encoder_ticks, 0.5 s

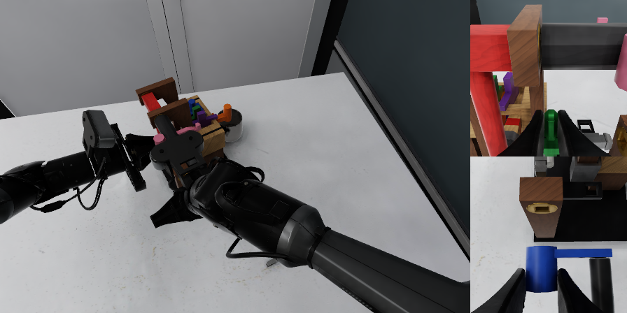R joints 43 97 -75 -10 43 28, 330 -23 182, 46 18 -87, 37 -93 0, 21. L joints -9 120 -74 76 -61 -58, 453 35 194, 36 -92 -17, -93 -37 0, 10. Camera 81 -54 646, 57 -9 -81, -16 -99 0
2533,3150,1189,1939,2537,2366,21,1947,3410,1202,2914,1356,1392,10

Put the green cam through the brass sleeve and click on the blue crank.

2533,3150,1189,1939,2537,2366,0,1942,3404,1215,2906,1354,1408,0
